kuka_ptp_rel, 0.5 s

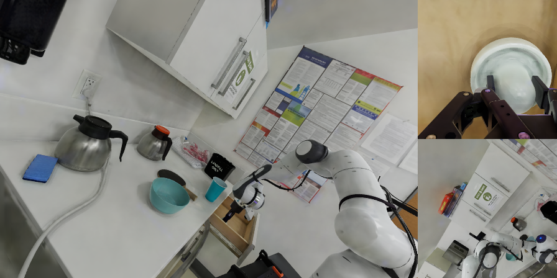R joints -31 54 2 -112 11 167 -64, 504 -276 -119, 6 4 -100, -38 92 2, 49. Camera 54 670 431, 71 -69 -15, -53 -66 53

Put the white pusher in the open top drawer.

PTP_REL {A1 0.04, A2 0.06, A3 0.01, A4 0.06, A5 -0.04, A6 0.02, A7 0.07}
GRIP(9.0)
